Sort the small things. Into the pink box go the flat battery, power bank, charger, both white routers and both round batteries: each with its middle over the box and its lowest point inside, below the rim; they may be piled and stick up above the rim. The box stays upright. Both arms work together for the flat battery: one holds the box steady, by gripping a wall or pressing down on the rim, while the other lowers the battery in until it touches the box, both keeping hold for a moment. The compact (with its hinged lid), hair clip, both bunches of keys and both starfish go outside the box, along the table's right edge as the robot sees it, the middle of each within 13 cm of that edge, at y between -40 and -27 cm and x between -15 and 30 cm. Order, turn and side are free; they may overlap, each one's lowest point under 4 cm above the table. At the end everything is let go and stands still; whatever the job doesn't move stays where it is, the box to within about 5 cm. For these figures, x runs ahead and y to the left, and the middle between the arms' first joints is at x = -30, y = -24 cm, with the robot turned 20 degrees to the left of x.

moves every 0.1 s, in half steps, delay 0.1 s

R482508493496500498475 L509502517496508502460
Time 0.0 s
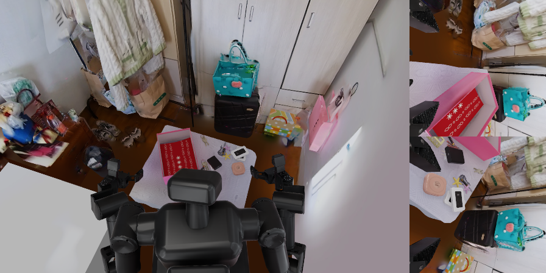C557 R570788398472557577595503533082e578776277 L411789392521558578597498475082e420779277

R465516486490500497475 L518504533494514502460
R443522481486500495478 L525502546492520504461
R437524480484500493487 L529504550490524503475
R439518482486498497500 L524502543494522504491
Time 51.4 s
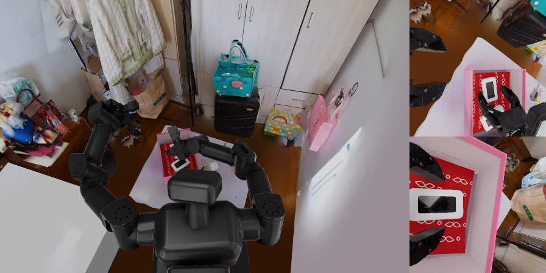C557 R458822435480585549593500538058e543742369 L413788443542590509523500403025e390729351

hold
hold
R500500500500500500515
R500500500500500500515
R500500500500500500513
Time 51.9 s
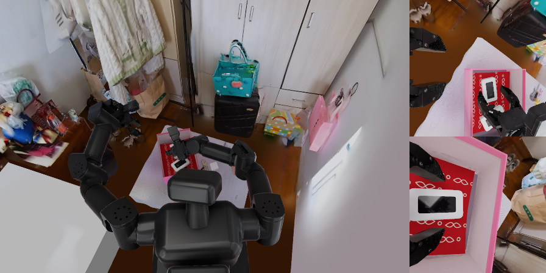C557 R458822435480585549593500538064e543742369 L413788443542590509523500403025e390729351

R500500500500500500507
hold
hold
hold
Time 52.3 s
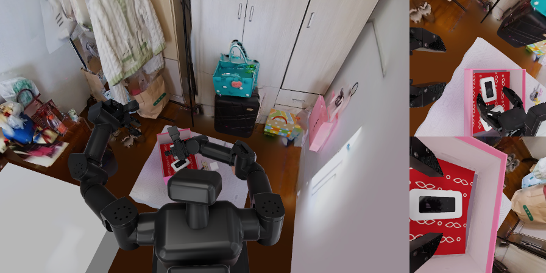C557 R458822435480585549593500538071e543741370 L413788443542590509523500403025e390729351

R500480500
R500460500
R504428500
R508410498498502500500
R529404488496504500500
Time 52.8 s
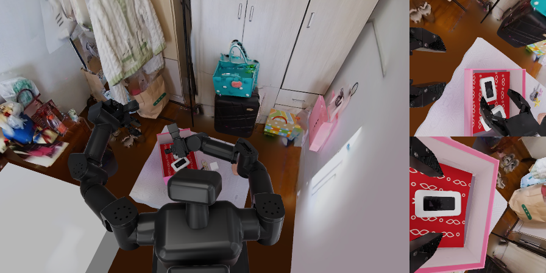C557 R460811434482586548593499537071e548739371 L413788443542590509523500403025e390729351

R547406477
R560436473498502500500
R556462469496502500500
R556476467
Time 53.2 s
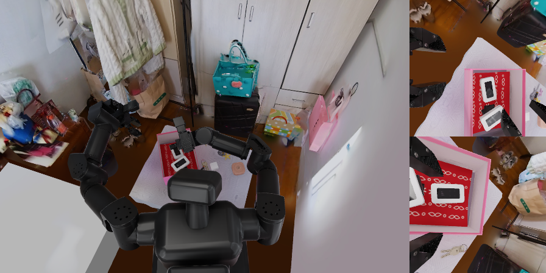C557 R472797429484587546594500534071e559736372 L413788443542590509523500403025e390729351

R533486480
R535494478498502500500
R550500469
R566504468496504500500
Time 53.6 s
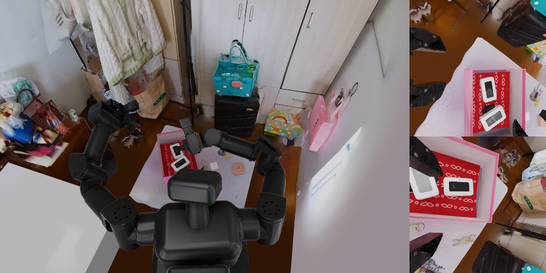C557 R482796424485588546594499533071e569736370 L413788443542590509523500403025e390729351

R537502476
R535502476496500500500
R550504471496502500500e553488483
R566508470e565486478
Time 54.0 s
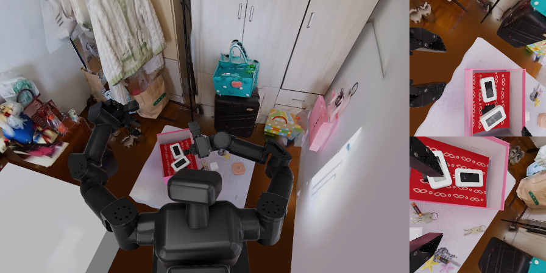C557 R492797419486589543595500531071e579737366 L413788443542590509523500403025e390729351

R537506476
R535508476496502500500
R550514469
R566518468496504498500
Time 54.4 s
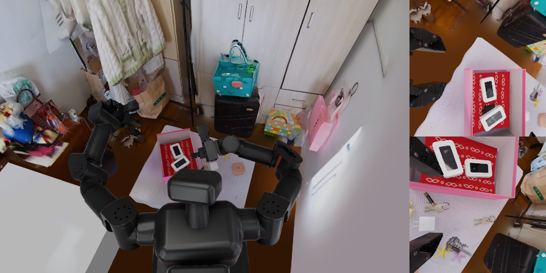C557 R502799413487590542596500529071e588735362 L413788443542590509523500403025e390729351

R537510478
R527522482e527492484
R531534482498502502500e529494482
R537542480
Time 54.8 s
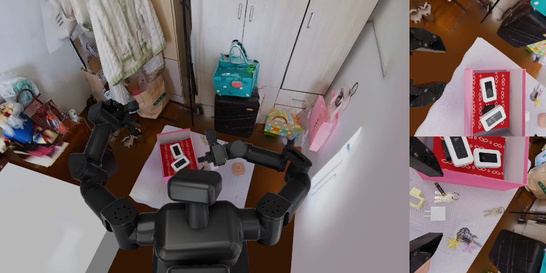C557 R510803410488590541596500528071e595735358 L413788443542590509523500403025e390729351

R525532483496500498500
R515530487
R506526494
R506526496
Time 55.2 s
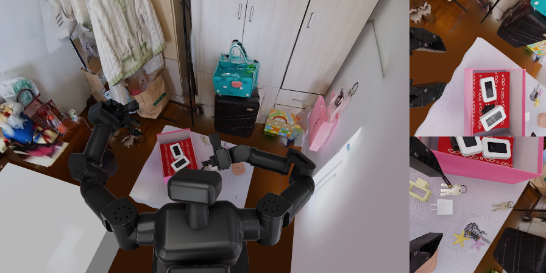C557 R513809407488591540596500528071e598736355 L413788443542590509523500403025e390729351

R504522496498502500500
R504518498
R504514498
R502514498
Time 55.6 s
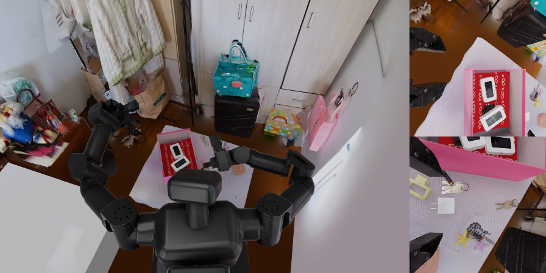C557 R514812407489591539596500527071e598737354 L413788443542590509523500403025e390729351

R502514498
R502514498
R502508498
R502504498
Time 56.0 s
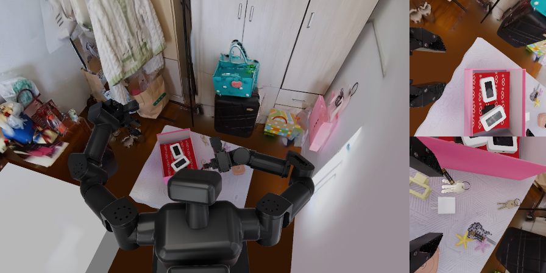C557 R514814407489591539596500527071e598738354 L413788443542590509523500403025e390729351

hold
hold
R502516504498502500481
R502528508498502500481
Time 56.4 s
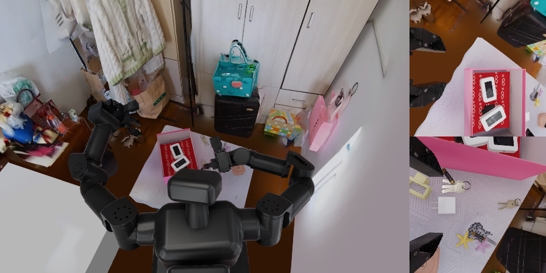C557 R515815407489591539596500527069e598738354 L413788443542590509523500403025e390729351

R500524506500502500484
R500518504500502500492
R498518506
R498518506
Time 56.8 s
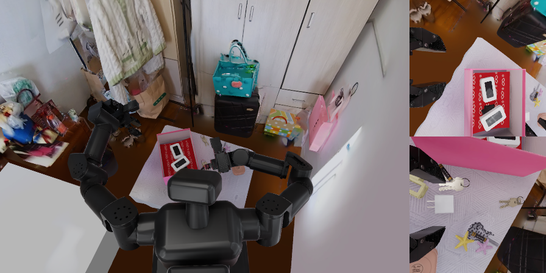C557 R515820409489591539597500526053e597740354 L413788443542590509523500403025e390729351

R498516504
R498510502
R500508504
R498510504
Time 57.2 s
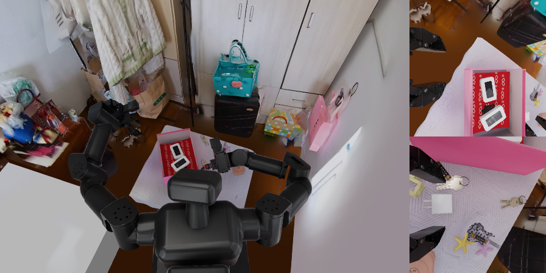C557 R514822410489591539597500526053e596741354 L413788443542590509523500403025e390729351

R498512504
R498512504
R500508502
R500504500
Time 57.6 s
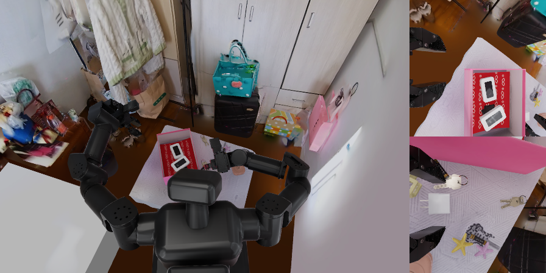C557 R514824411489591539597500526053e595741355 L413788443542590509523500403025e390729351

hold
hold
hold
R498500500500500500460
R498498500500500500460
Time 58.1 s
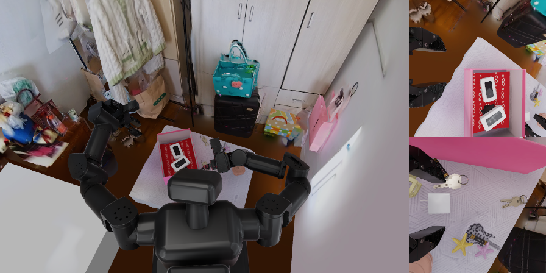C557 R514824410489591539597500526046e595741355 L413788443542590509523500403025e390729351

R500498500500500500460
R500500500500500500462
R500500500500500500462
R500500500500500500462
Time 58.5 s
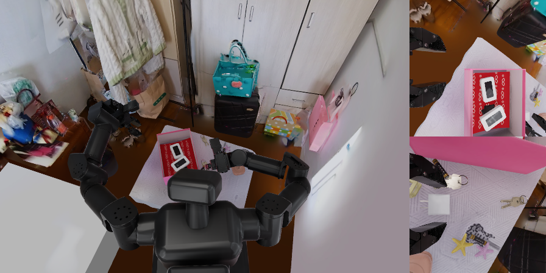C557 R514824410489591539597500526039e595741355 L413788443542590509523500403025e390729351

R498480500
R498460500
R494432506502498500490
R493416510506496500490
R475404515508496502490
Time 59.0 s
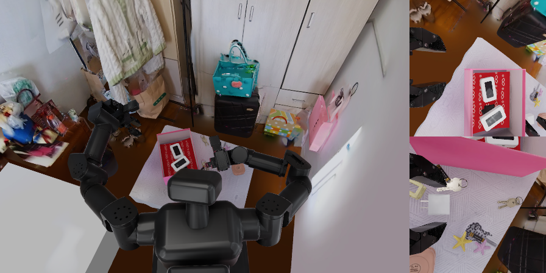C557 R513813410489591539596500527040e595738357 L413788443542590509523500403025e390729351

R461400514508496502490
R435410520510494505490
R420426525512494505490
R421454523508494502490
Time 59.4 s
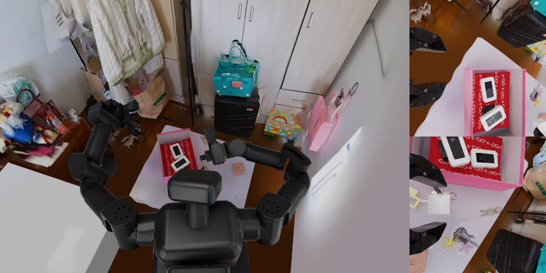C557 R502797413486589544595500530039e590734362 L413788443542590509523500403025e390729351

R429472524506496502490
R437482522506498502490
R437490520506498502490
R435496522506498500490
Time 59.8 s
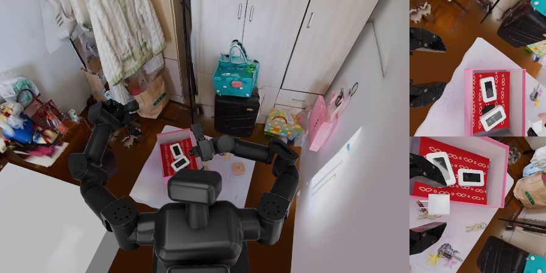C557 R487793417483586547594500533040e579734368 L413788443542590509523500403025e390729351

R435500522506496500490
R437508524506496502490
R438514527506498502490
R440518525506498502490
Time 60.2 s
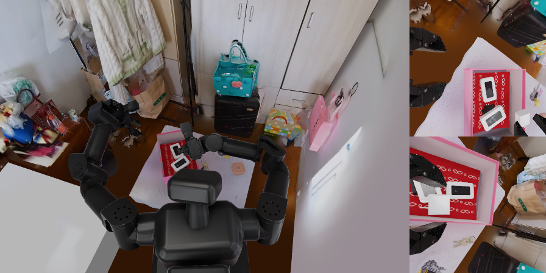C557 R474794422481584551594500535040e567735371 L413788443542590509523500403025e390729351

R448530525
R456542530504498500490
R460546528506498500490
R473550522
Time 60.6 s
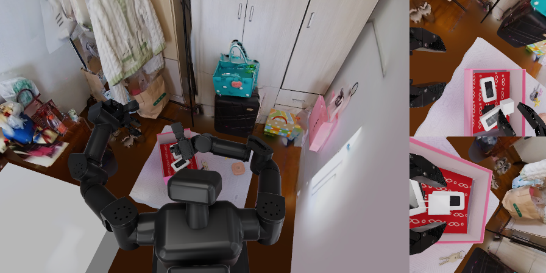C557 R463801428478581554593500538040e558736372 L413788443542590509523500403025e390729351

R485548517502500500490
R493542518
R493534512502498500490
R496518506
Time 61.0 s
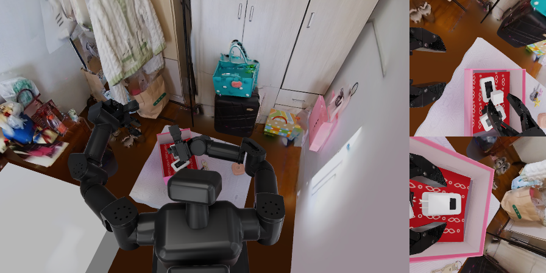C557 R460809431477580555592500539040e553739371 L413788443542590509523500403025e390729351

R500516504
R496516506
R498518506
R500514506
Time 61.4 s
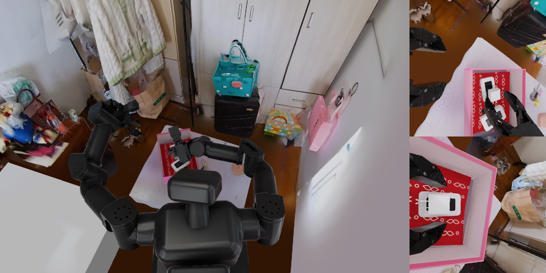C557 R460812432477580555592500539040e552740371 L413788443542590509523500403025e390729351

R500512504
R498512504
R498512504
R500510504
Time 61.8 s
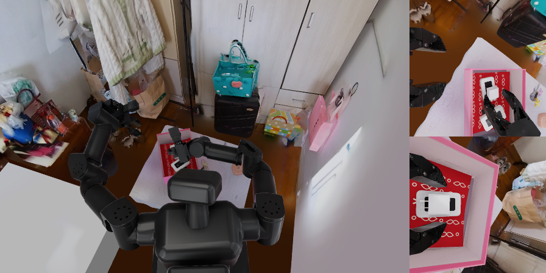C557 R459815433477580555592500539040e551740370 L413788443542590509523500403025e390729351

R500506502
hold
hold
hold
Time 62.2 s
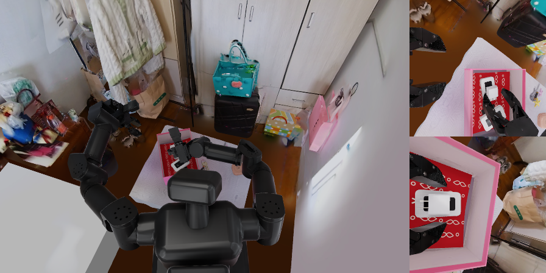C557 R459816433477580555592500539040e550741370 L413788443542590509523500403025e390729351

R498498500500500502515
R498498500500500502515
R500498500500500500513
R502500500500500500507
hold
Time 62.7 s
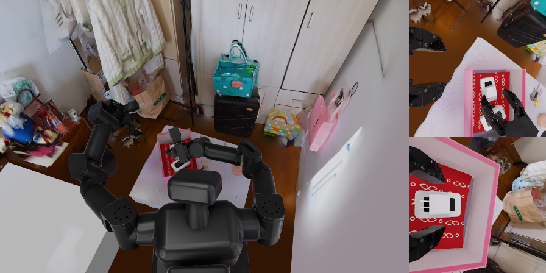C557 R459816433477580555592500539053e550741370 L413788443542590509523500403025e390729351

hold
hold
hold
R502480494500500500515
R505460486500500500515
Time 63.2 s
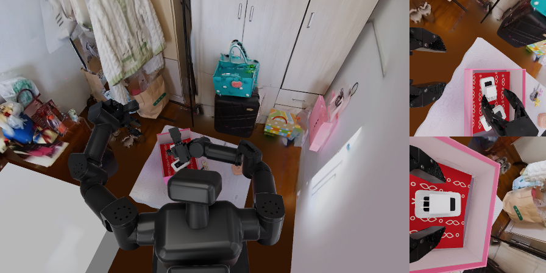C557 R460815432477580555592500539055e552739371 L413788443542590509523500403025e390729351

R511432475496488498512
R518414465490476495506
R540414458490470493500
R557426449490466493500
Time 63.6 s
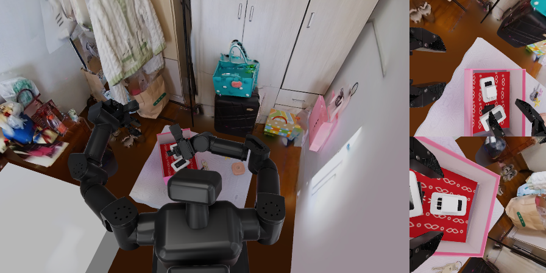C557 R464801425473585546586500551068e560733372 L413788443542590509523500403025e390729351

R561456447490468493500
R555474455492472494500e550484493
R548486461492476494500e539494492
R548496461492478494500
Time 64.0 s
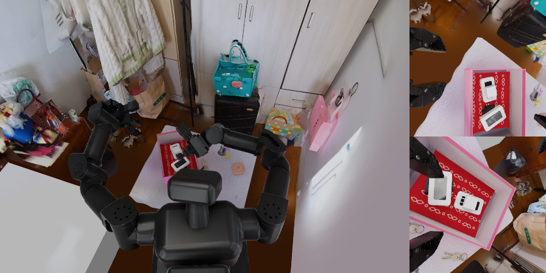C557 R477795414469589534573500568068e571727372 L413788443542590509523500403025e390729351

R554502459492476492500
R550504465494478492500
R550506469494478492500
R554510461494474492500
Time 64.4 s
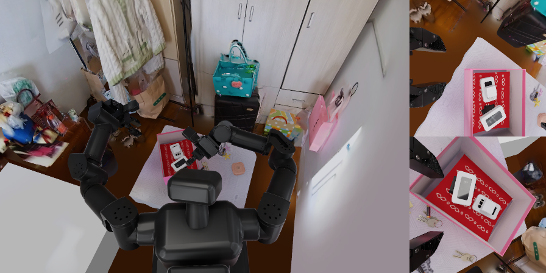C557 R487797406469592523561500579068e578725371 L413788443542590509523500403025e390729351

R554510467494478492500
R550512465494478492500
R552514465497476490500
R552514463497476490500
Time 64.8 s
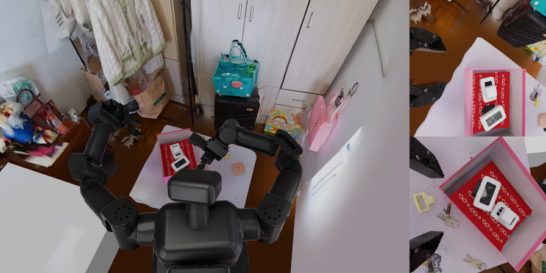C557 R499800399472595515546500589068e584724368 L413788443542590509523500403025e390729351

R544528466496478492500
R538540472496480492500
R532540472494482492500e512488495
R523530477496486494500e510478499
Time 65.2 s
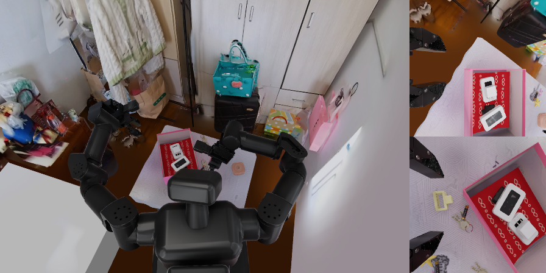C557 R507807393476597508533501595068e588724367 L413788443542590509523500403025e390729351

R517526491500490494500
R508526494500492496500
R504524494498494498500
R502520492498494498500
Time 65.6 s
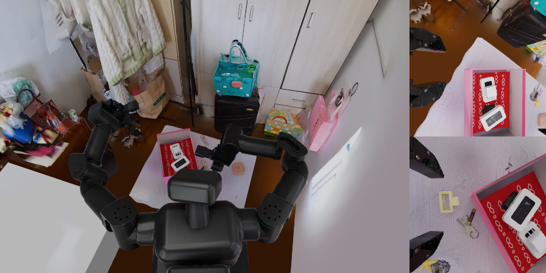C557 R509812392478597507527499596068e588722367 L413788443542590509523500403025e390729351

R502516496e494484506
R500514496498496498500e494482508
R504512498
R502512500500496498500
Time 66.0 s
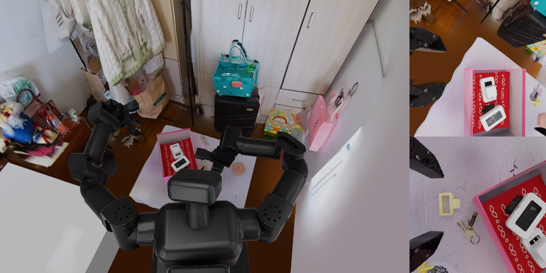C557 R509815391480598505524500597068e587721367 L413788443542590509523500403025e390729351

R502512500
R502508498
R500504498
Re496490504
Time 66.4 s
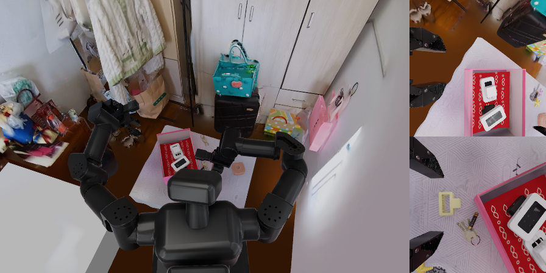C557 R510816391480598505523500597068e587721367 L413788443542590510523500403025e390729351

Re498490504
hold
hold
hold
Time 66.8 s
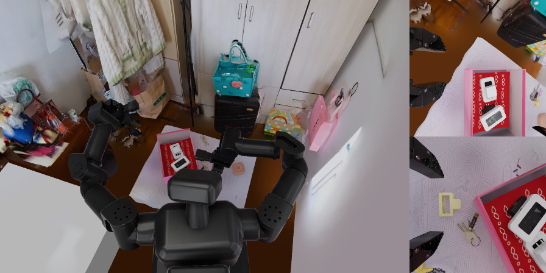C557 R510817391480598505523500597068e587720368 L413788443542590510523500403025e390729351

R498512504
R496526502
R498522498500498498500
R498520496
R496518500
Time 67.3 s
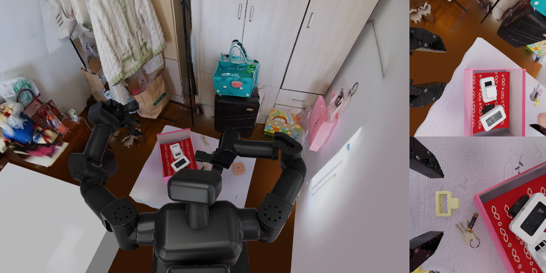C557 R509820391480598506522499598068e586722368 L413788443542590510523500403025e390729351

R498520498
R496516498
R498510500
R498508500
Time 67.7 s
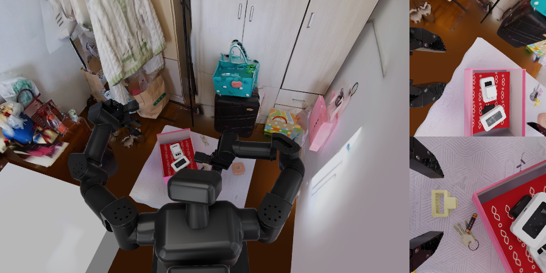C557 R508823391480598505522499598068e584723368 L413788443542590510523500403025e390729351

R498512500
R498514498
R500512498
R500508498
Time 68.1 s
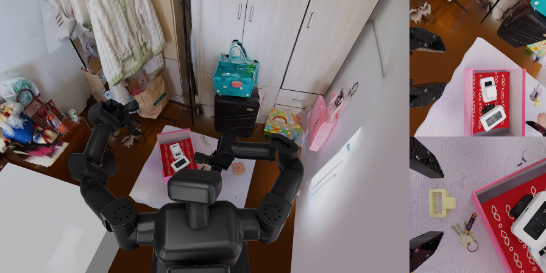C557 R508825392481598505522499598068e584724368 L413788443542590510523500403025e390729351

hold
hold
hold
hold
R500500500500500500460
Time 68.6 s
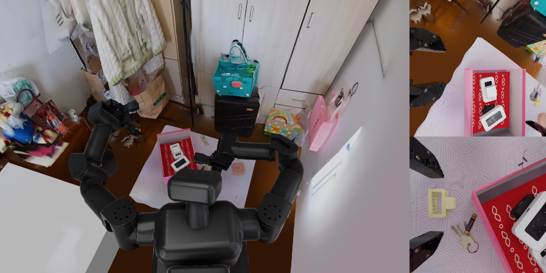C557 R508826391481598505522499598068e584724368 L413788443542590510523500403025e390729351

R500498500500500500460
R500498500500500500460
R500500500500500500460
R500500500500500500460
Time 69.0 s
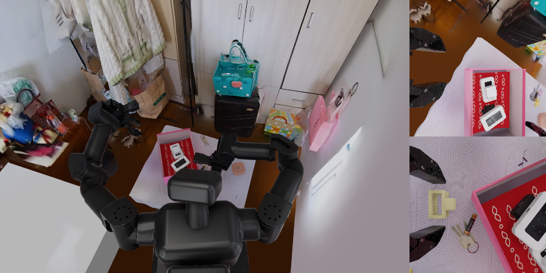C557 R508826391481598505522499598051e584724368 L413788443542590510523500403025e390729351

R500498500500500500460
R498480500
R498462498498500502490
R516444493
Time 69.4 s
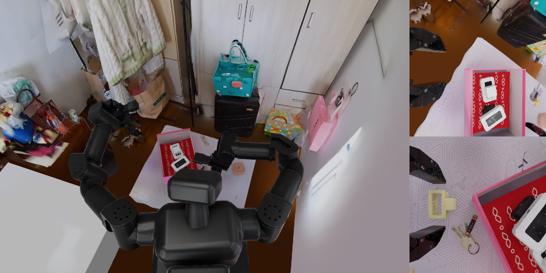C557 R508823391480598504522501598051e586723368 L413788443542590510523500403025e390729351

R541438486
R555460479
R560482473
R564494468
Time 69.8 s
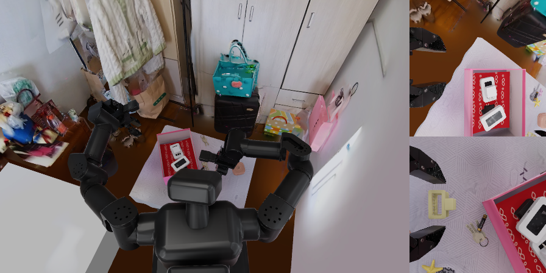C557 R518815387480598504522500597051e595718363 L413788443542590510523500403025e390729351

R564496468
R564496468
R564498466
R556512471
